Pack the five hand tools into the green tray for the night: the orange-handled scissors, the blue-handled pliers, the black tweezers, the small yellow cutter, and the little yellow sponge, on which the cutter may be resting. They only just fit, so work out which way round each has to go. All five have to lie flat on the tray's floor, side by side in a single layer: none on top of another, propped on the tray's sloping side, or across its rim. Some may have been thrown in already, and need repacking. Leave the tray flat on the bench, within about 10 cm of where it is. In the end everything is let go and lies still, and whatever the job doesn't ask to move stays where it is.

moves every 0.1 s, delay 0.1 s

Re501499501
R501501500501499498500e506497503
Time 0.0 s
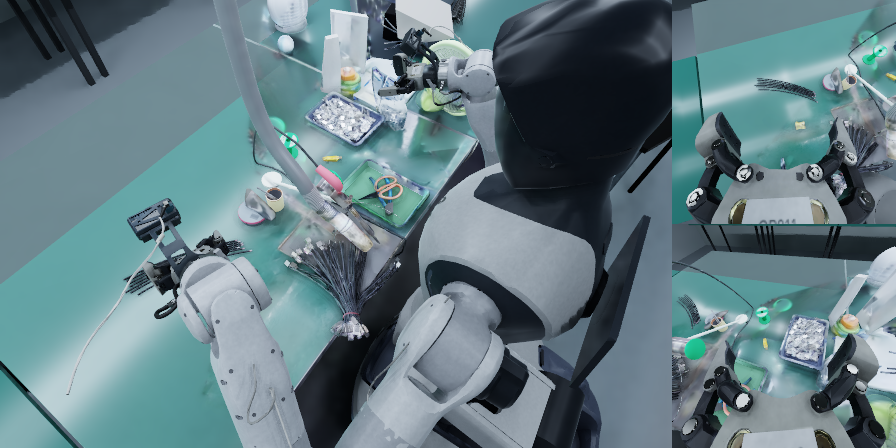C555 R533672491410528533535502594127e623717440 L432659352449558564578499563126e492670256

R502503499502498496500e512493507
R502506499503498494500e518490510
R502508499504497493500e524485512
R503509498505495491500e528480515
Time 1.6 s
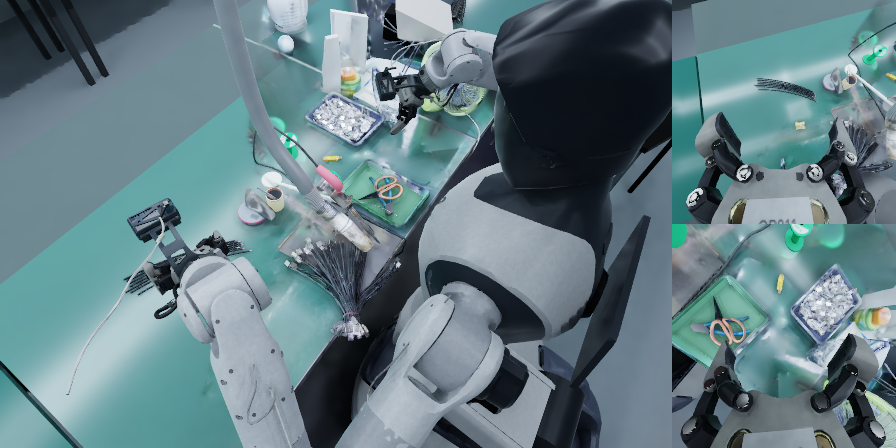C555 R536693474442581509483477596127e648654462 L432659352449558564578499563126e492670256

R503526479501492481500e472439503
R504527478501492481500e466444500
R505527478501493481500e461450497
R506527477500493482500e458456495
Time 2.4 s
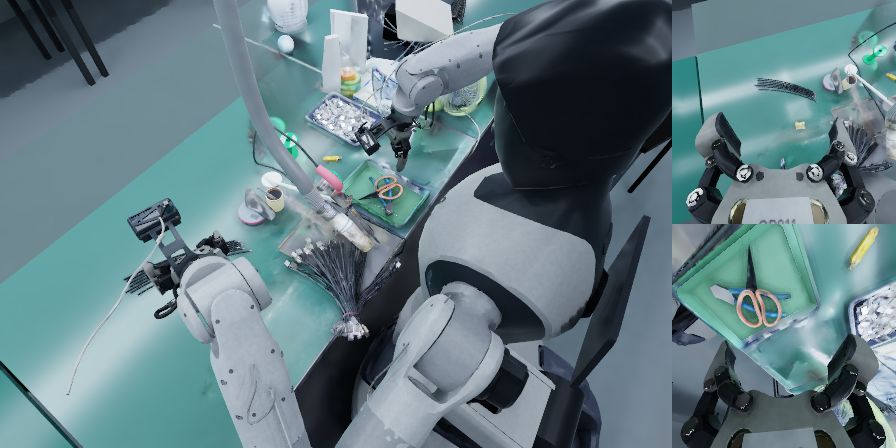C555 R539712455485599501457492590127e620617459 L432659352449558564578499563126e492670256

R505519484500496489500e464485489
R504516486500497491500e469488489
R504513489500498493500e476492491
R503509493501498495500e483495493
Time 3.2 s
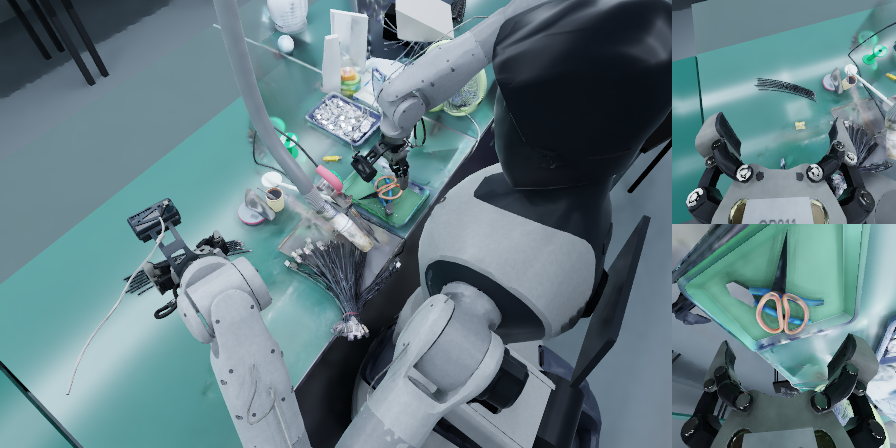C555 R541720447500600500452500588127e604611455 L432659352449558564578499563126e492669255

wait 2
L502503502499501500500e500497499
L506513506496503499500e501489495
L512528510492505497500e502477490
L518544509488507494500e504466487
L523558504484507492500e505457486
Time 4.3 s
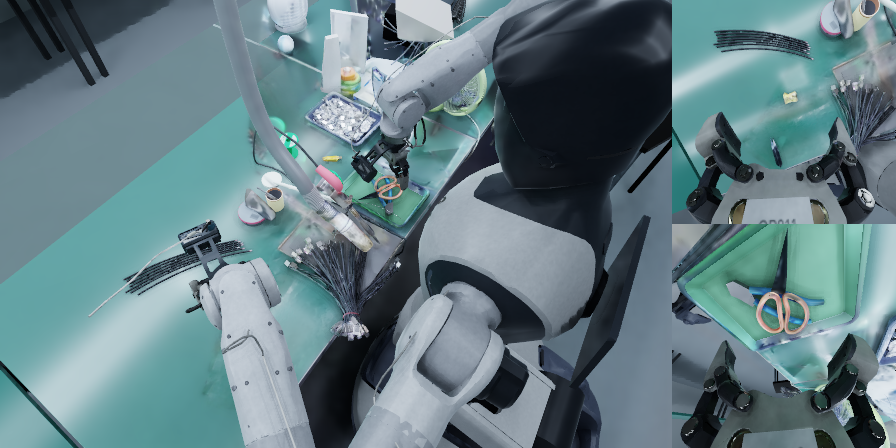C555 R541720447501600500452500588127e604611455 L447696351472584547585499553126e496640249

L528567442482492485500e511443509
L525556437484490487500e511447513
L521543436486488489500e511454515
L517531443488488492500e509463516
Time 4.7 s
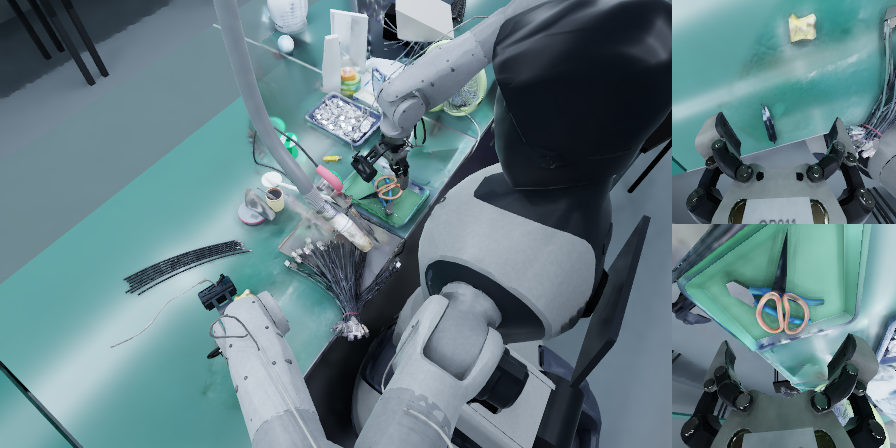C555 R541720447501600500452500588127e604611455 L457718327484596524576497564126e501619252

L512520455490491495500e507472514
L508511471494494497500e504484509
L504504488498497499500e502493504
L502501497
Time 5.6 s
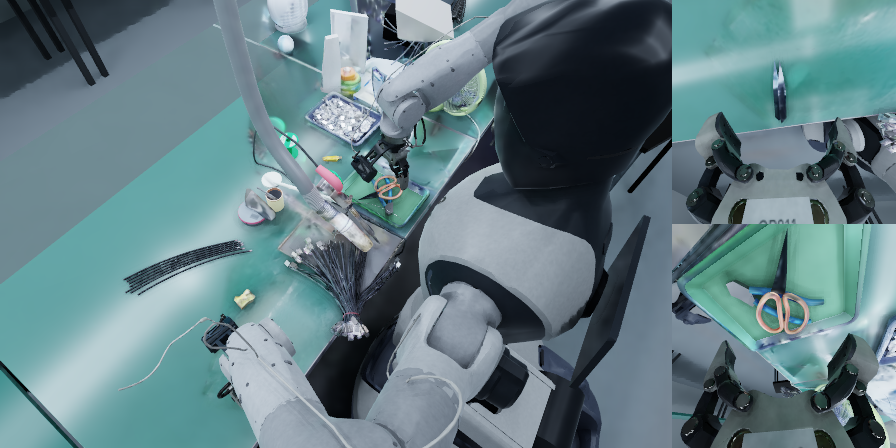C555 R541720447501600500452500588115e604611455 L460724315486598514570499572113e503610256

R500502500500500500460 L499502499500500500460
R500503500500500500460 L499502500500500500460
R500503500501501500460 L499503500500500500460
R500503500501501500460 L499503500500500500468
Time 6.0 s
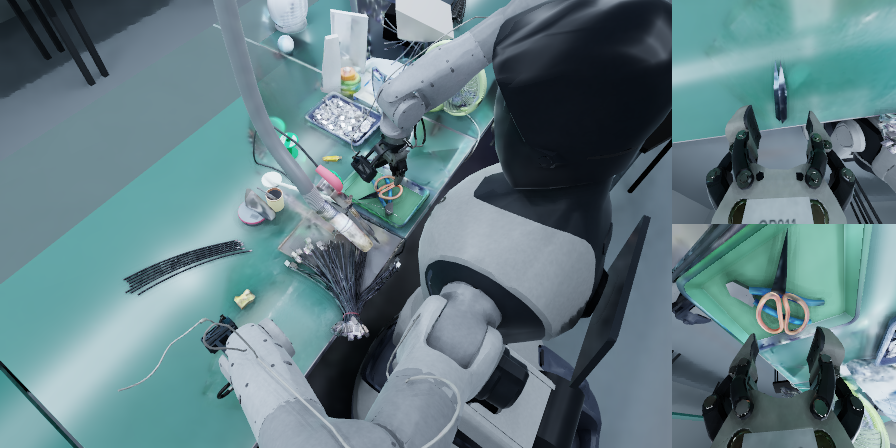C555 R541720447500600501452500588053e604611455 L460724314486598514570500572051e503610256

R500503499500500500476 L498502500500500500484
R501504498499500500489 L498502500500500500494
R501504499 L498503500
R501505499 L499504500
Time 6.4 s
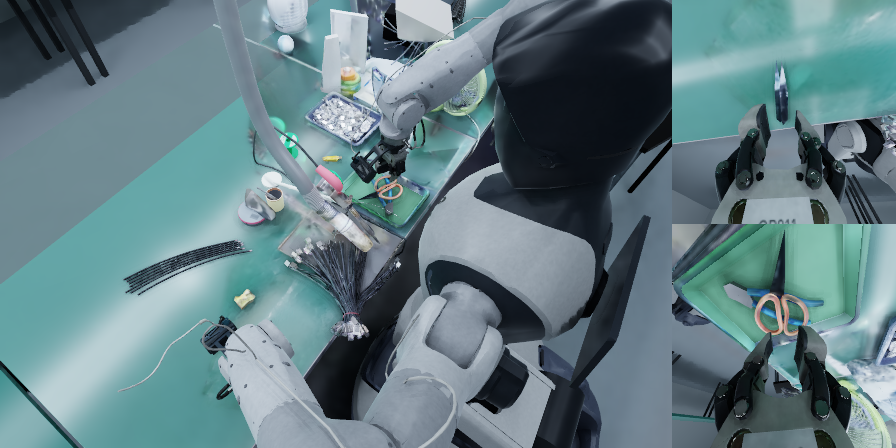C555 R541721447500600501452500588029e603611455 L459725314486598514570500572035e502611256

R500511499500501500500 L498510500
R500515499 L497514501
R501516498500501499500 L498514501
R501511499 L499510501
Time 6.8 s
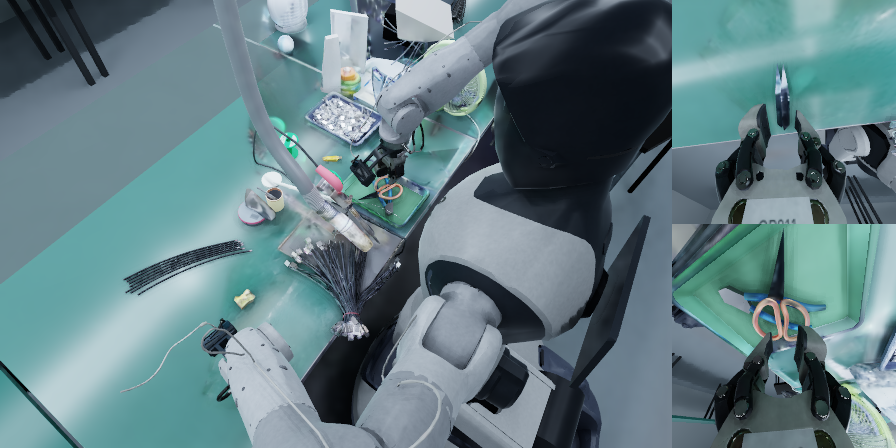C555 R541725447500600501453500589029e601613456 L458729314486598514570500572035e500614256

R501509500 L500508500
R500508500 L499507500
R500508500 L499507500
R500508500 L499507501
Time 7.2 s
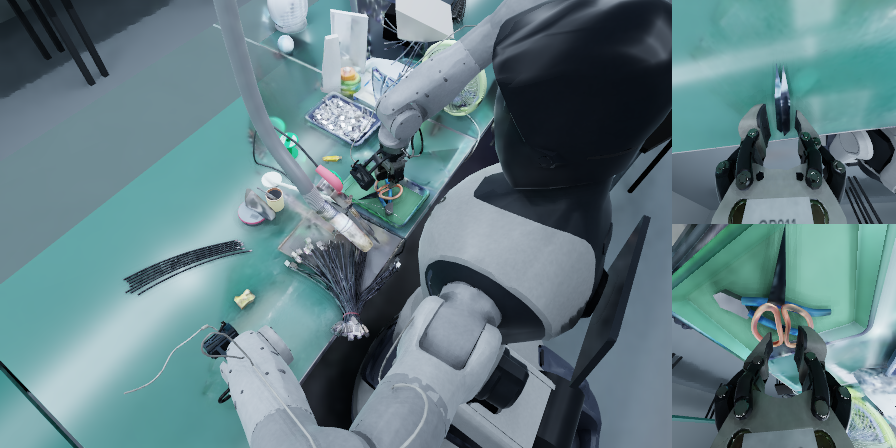C555 R541728447501600501454500589029e599614456 L458732314486598514570500572035e498617255

R500507500 L500506501
R501507500 L500506500
R500506500 L499505500
R500504500500501500471 L499503500500499500465
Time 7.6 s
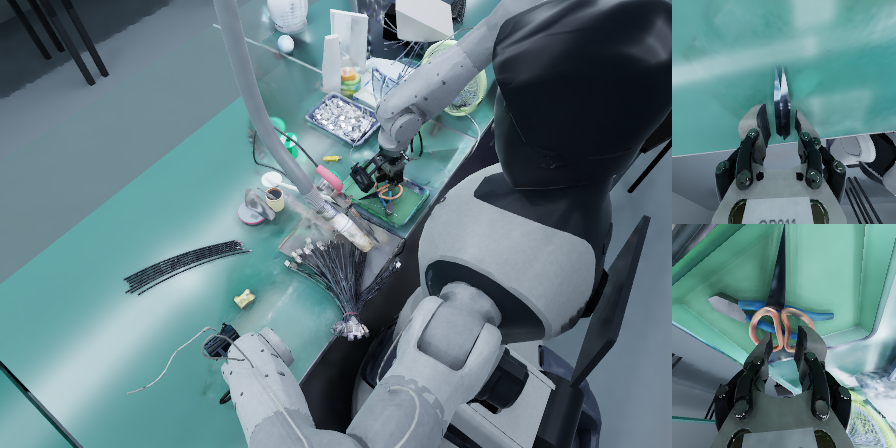C555 R541731447501600500454500589029e598615457 L458734314486598514570500572035e497619255

R500502500500501500471 L499501501500499500465
R500501500500500500482 L500500501500500500479
R500501500500500500482 L500500500500500500482
R500501500500500500482 L500501500500500500482
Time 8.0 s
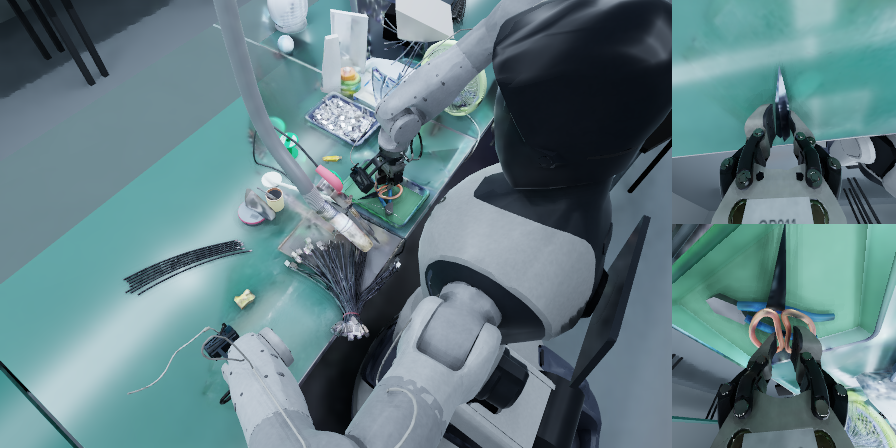C555 R541731447501600501454500589018e599615457 L458735315486598514569500572019e498618255

L500500500500500500482
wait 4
R502486503500499500490 L501483501
R504472507500498500490 L503466503500501500490
R507476518500494501490 L508467513500507501490
R512488527500491501490 L516477521500511501490
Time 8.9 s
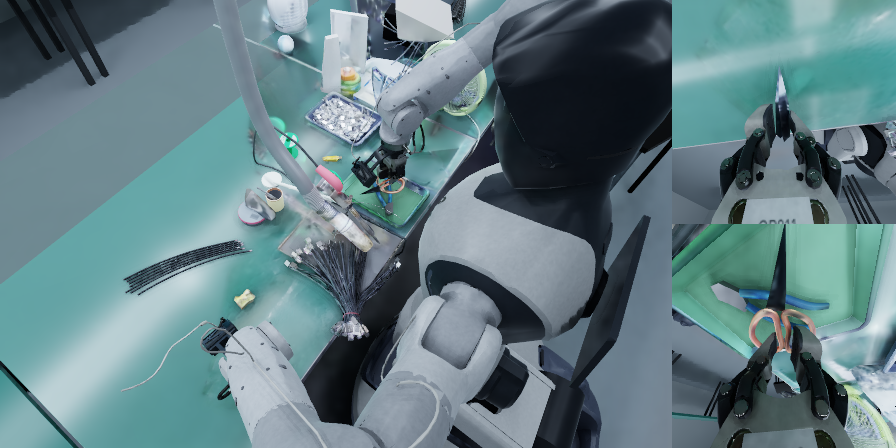C555 R543724450501600501449500586018e603613456 L460725316487598514572499570019e500613256

R516495531500492500490 L521482526500513500490
R509496521500496501490 L512487517500508500490
R509496520500495501490 L512488518500508501490
R512495526499491501490 L518486523500511501490
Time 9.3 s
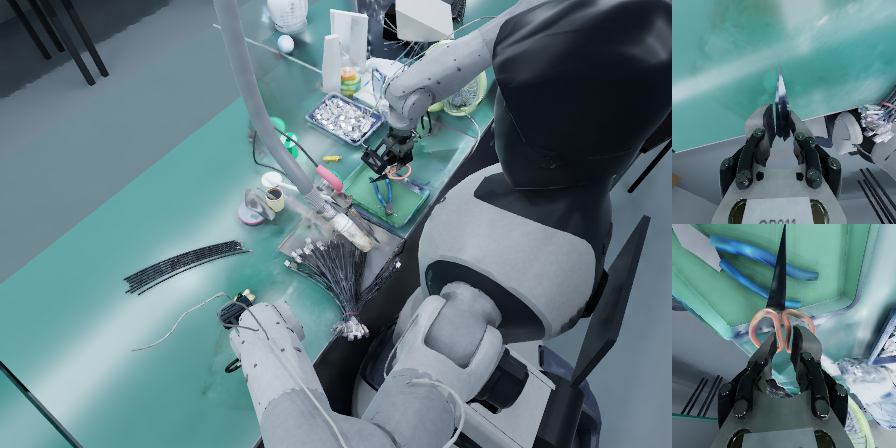C555 R548723460501600501440500580018e612615458 L466720324489598516580499560019e501611257

R514495531499492501490 L522485527500513500490
R508496520500496501490 L514490518500509500490
R508496519500495500490 L514490519500509500490
R512495526500491500490 L520487523500511500490
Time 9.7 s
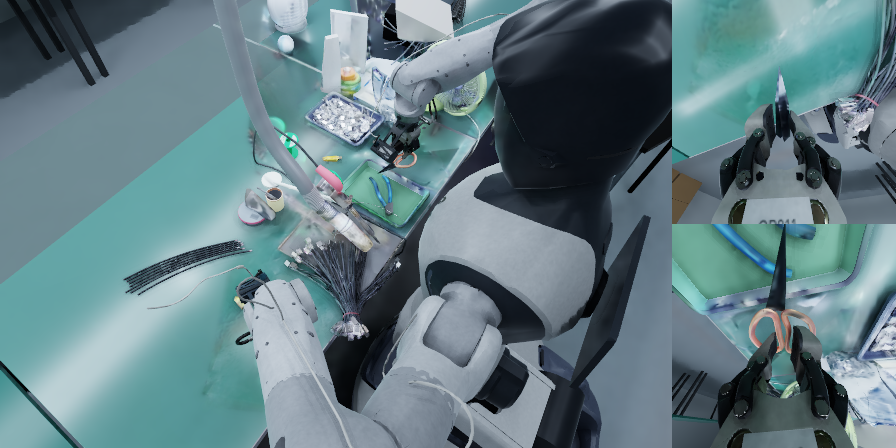C555 R553722470501600501431500573018e619618460 L473715333491598517588500548019e500610259

R514495531500492501490 L523485527501513500490
R508496519499495501490 L515490518500509500490
R508496520499495501490 L514490517500509500490
R512496526500492501490 L518487522500511500490
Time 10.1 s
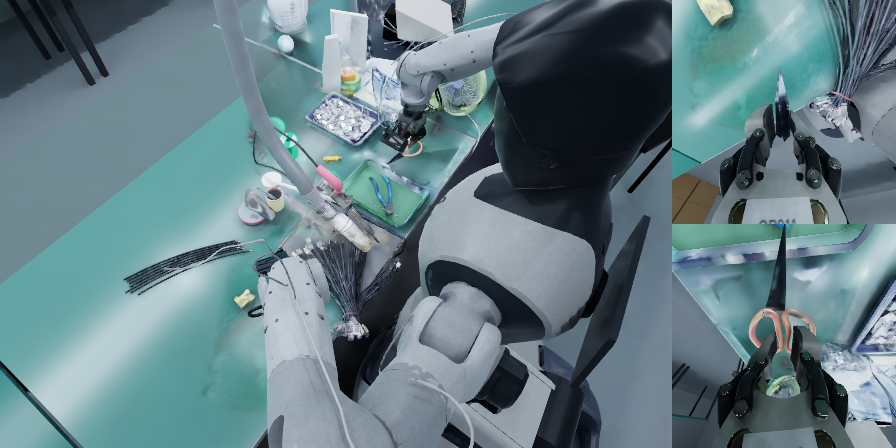C555 R558720480501600500423501564018e624621461 L480710341494598519594499534019e498609262

R514495530500492501490 L521485526500513501490
R508496519500495501490e497486492 L514490517499509501490
R511495522501495500490 L515490517499509500490
R514496527500492500490 L519487522500511500490
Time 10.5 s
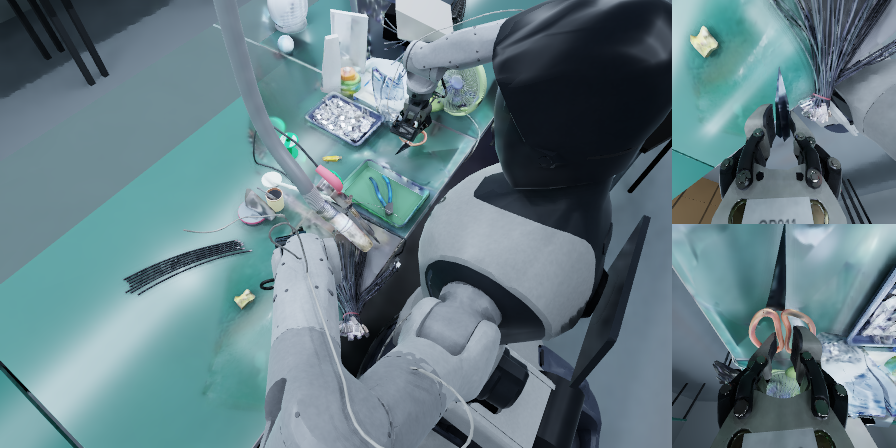C555 R561720489499600500417499555018e625619460 L488705350497598519598499521019e496605269

R519494533501492498490e481478486 L520485526500513501490
R514496522501495498490e487487492 L513490518500508501490
R509497517501496500490 L512490518500508501490
R509498518500495500490 L517487522500511500490
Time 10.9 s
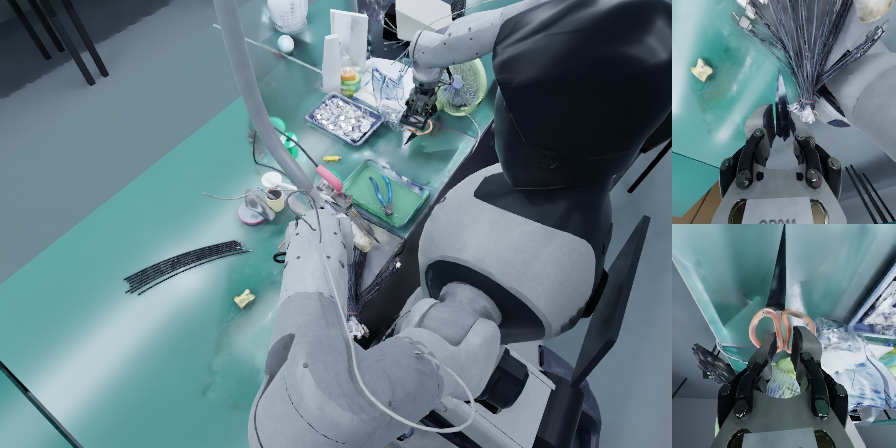C555 R567718498501600501411500546018e620612456 L495700358499598519600499507019e496600276

R509497520499495501490e499502501 L520484527500513500490
R506498513e492496497 L513490518500508501490
R504499506 L513490518500508501490
L518487522500511500490
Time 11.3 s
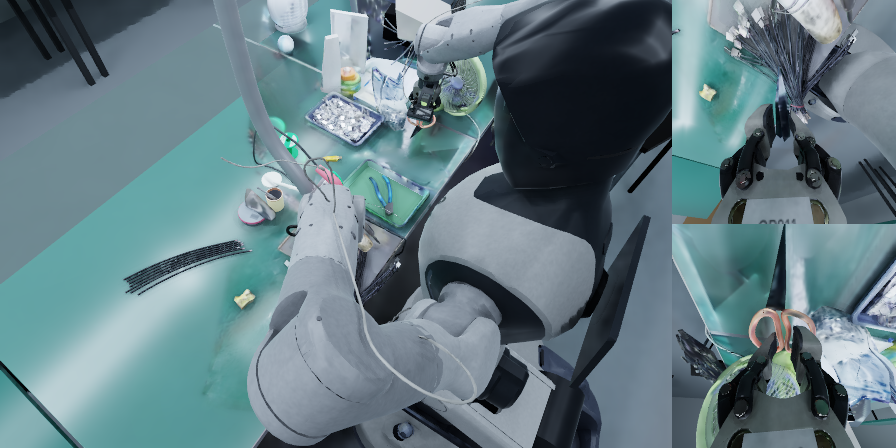C555 R569717503500600500409500542018e618612456 L502695366502598519600499493019e497595285

Re485490492 L520485527500513501490
Re479487490 L513490518500508501490
R503500502 L513491518500508500490
L518489522500510500490
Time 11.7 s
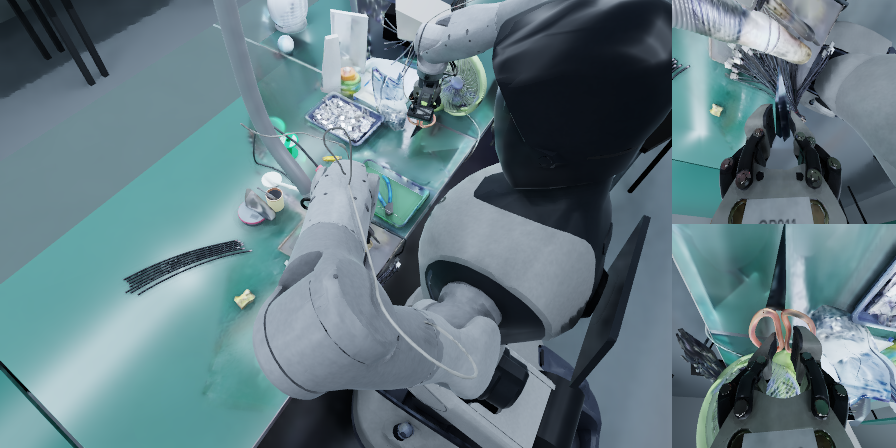C555 R570717504500600500409500542018e614609454 L509691375505598519598499479019e498592293

Re480490490 L520487528500512501490
R498499500e474487487 L514492518500508501490
R502499502 L514496520500506500490
L518498525500507500490
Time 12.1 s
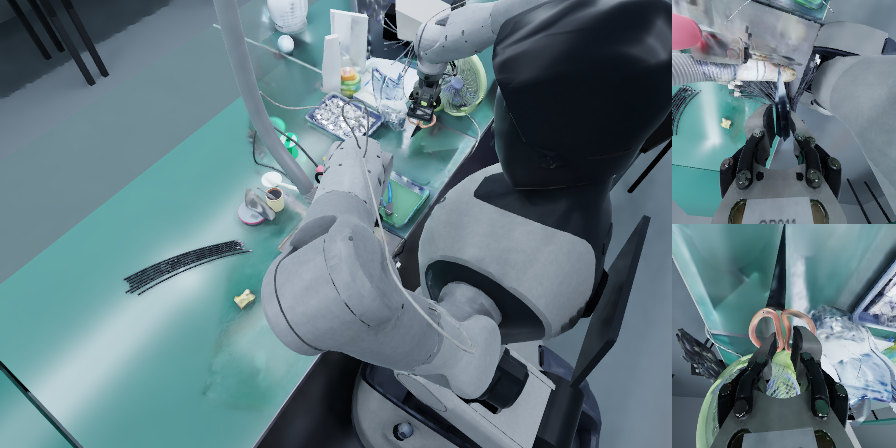C555 R570717504500600500409500542018e609607452 L516687383507598518595499467019e500590302

Re479492490 L521498530500508500490
Re475491488 L515499520500506500490
R502500501 L514504521500504500490
L517508526500503500490
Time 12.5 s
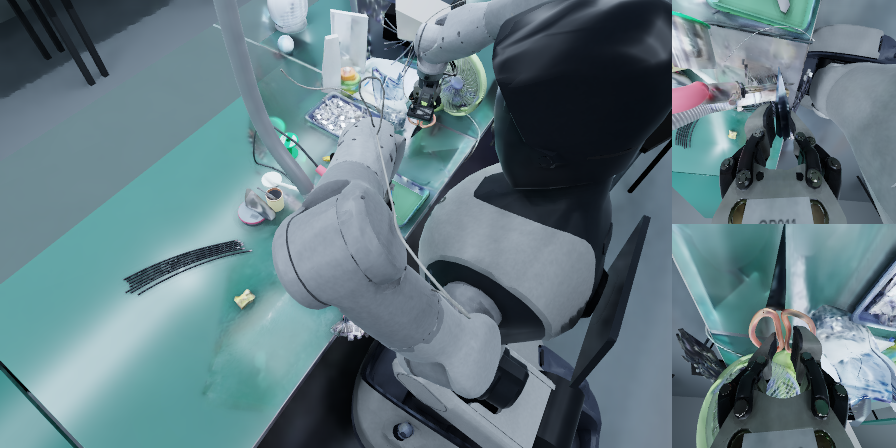C555 R570717504500600500409500543018e605606450 L522687393508598517591500460019e502589313

L520510529500504500490
Re482495491 L513507519
Re481496490 L513508520
R502500501 L516511526500502500490
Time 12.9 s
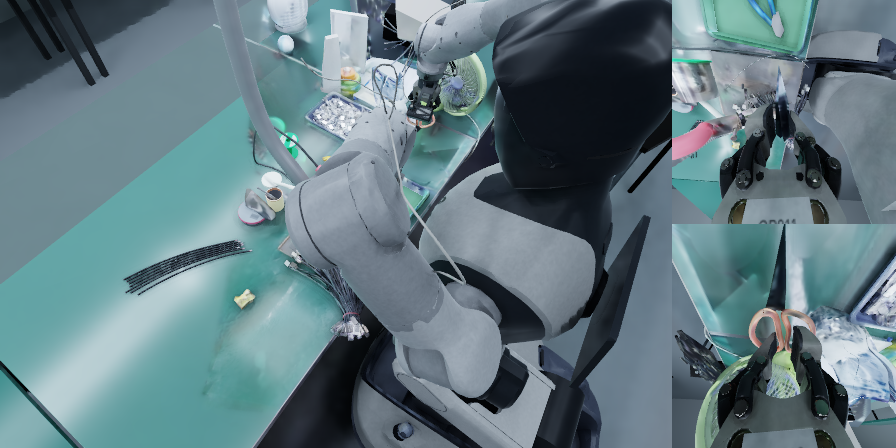C555 R569717504500600500409500542018e602605449 L529690402508598517590500457019e505590325

L520513529500503500490
L514508519
Re488498494 L513511518500502500490
Re487498493 L515516523500503500490
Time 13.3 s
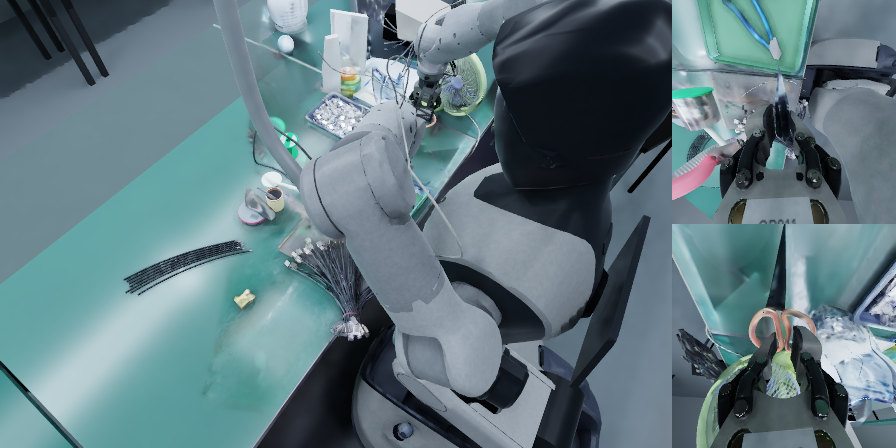C555 R569717503499600500409499542018e600605448 L535695411509598517589500454019e508593336

L519520525500504499490
L513513517
L512516514500503500490
L514523517501504500490
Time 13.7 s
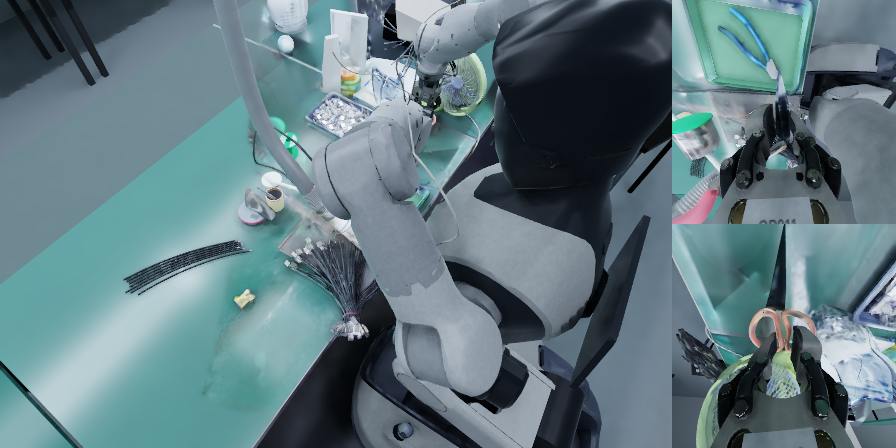C555 R569717504500600500409500542018e597605447 L541701419510598517587500450019e511598345

L517529518500504500490
Re491499495 L509519512
Re491499495 L509520510500503500490e496520517
L509525512500504500490e494525518
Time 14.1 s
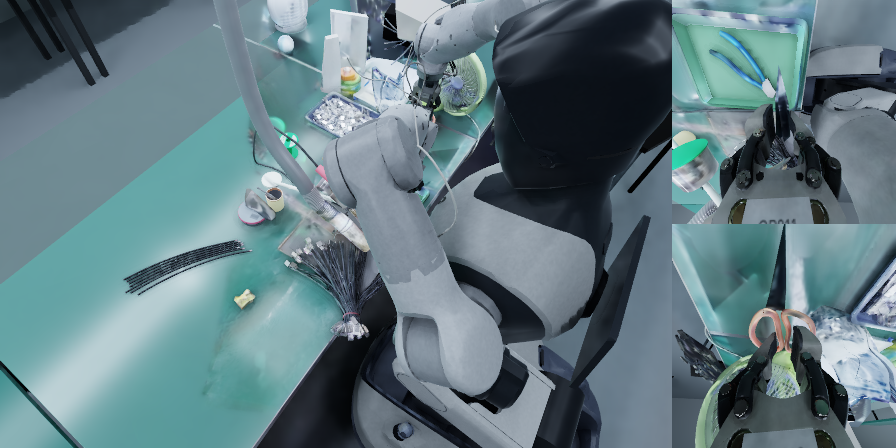C555 R569717504500600500409500542018e596604446 L545710425510598517584501446019e514604353

L515527509499504499490
L511521508499503499490
L505512505
L503511505500501500490e492516506
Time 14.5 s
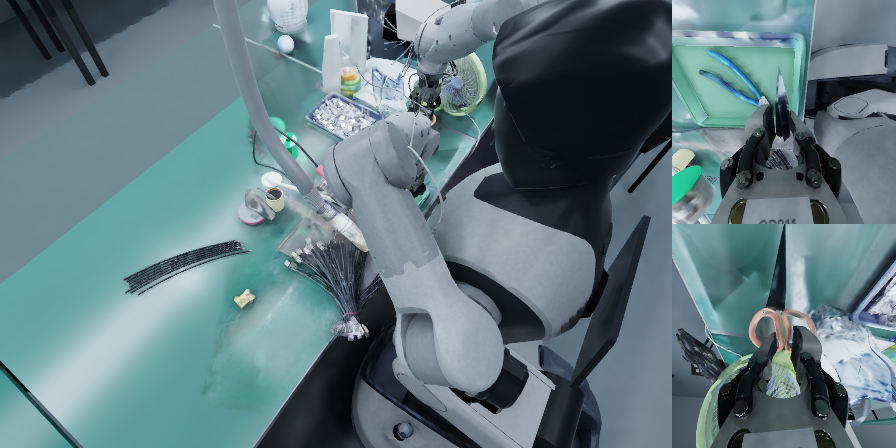C555 R569717504500600500409500542018e595604446 L550719428512598515582499442019e513612359

L504511505e490519506
L508510503500501499490
L505508504
Re494499497 L504507503500502500490
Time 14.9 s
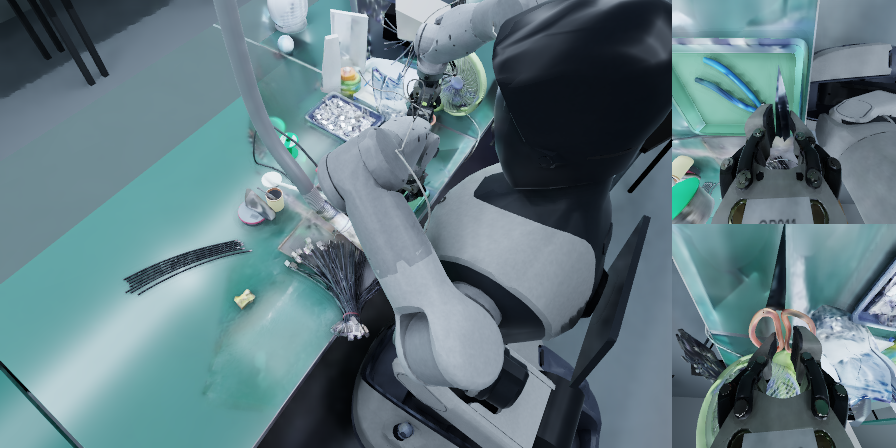C555 R569717504500600500409500542018e595604446 L551722430512598516581500441018e511617361

Re494499496 L502506502e491515503
L502506502e489516502
L506505502
L504505503
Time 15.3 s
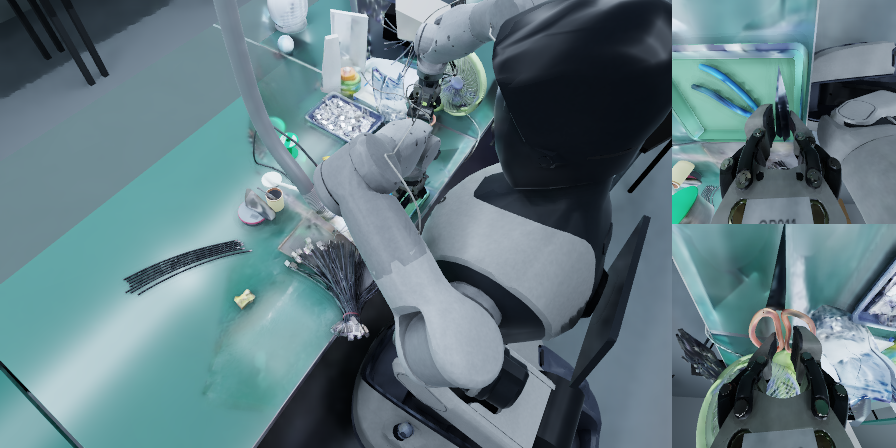C555 R569717504500600500409500542018e594604445 L552725431512598515580500440018e510621362

L502504502
L501502500
Le496505500
Le496505500
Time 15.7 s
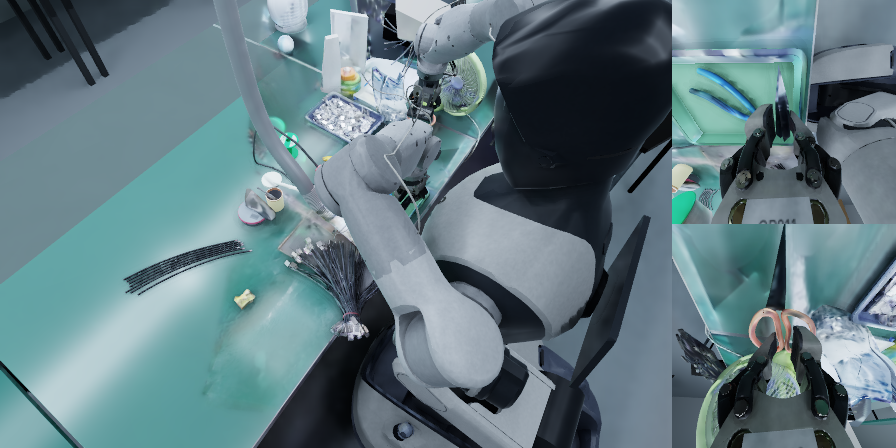C555 R569717504500600500409500542018e594604445 L552726431511598516580500440018e510623363

hold
hold
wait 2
L498506501
L497512501
